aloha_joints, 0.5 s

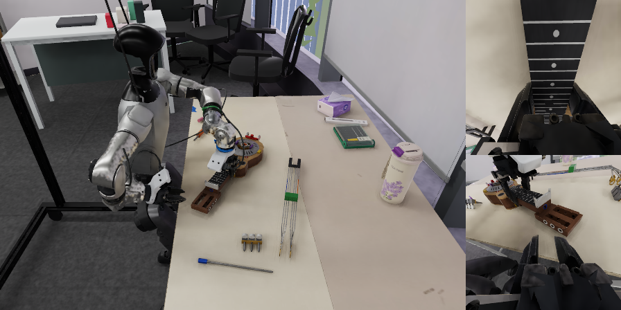R joints 24 -85 70 -20 26 -61 -40, 109 -178 39, 85 34 -41, 30 -94 -17, 26. L joints -88 6 -84 10 -6 61 -68, 246 -60 26, 0 -1 -100, -89 46 0, 44. Camera 257 -963 768, 1 81 -59, 100 -2 0
[-1.542, 0.110, -1.461, 0.172, -0.102, 1.056, -1.186, 0.54, 0.425, -1.489, 1.229, -0.348, 0.460, -1.064, -0.706, 0.32]

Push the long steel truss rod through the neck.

[-1.542, 0.110, -1.461, 0.172, -0.102, 1.056, -1.186, 0.35, 0.384, -1.560, 1.294, -0.067, 0.848, -1.356, -0.460, 0.30]
